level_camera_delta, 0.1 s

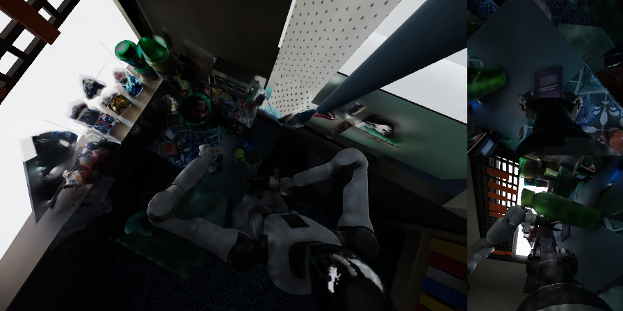R 22 1064 48, -98 13 15, 16 96 21, 49. L -145 1186 161, 0 100 0, -95 0 -31, 102. Camera 1192, 0 98 17, 100 0 0

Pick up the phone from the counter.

R500500500500500500499 L500504502500500500500
